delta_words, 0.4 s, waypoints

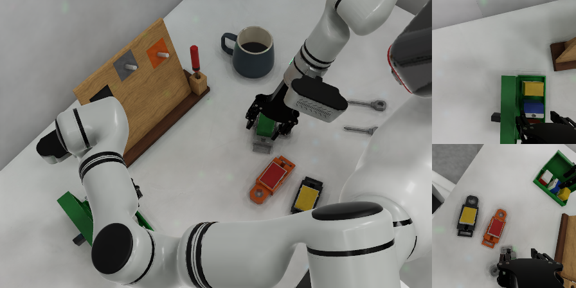R 92 993 604, -37 92 -11, -91 -33 27, 46. L -175 1010 435, 1 100 -3, 77 1 64, 58. Camera 1079, 0 87 50, 100 0 0

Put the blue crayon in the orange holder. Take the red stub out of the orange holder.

R right 38 down 22 near 45 tipnear 20 cw 19 tipright 10 open 1 L right 0 tipaway 0
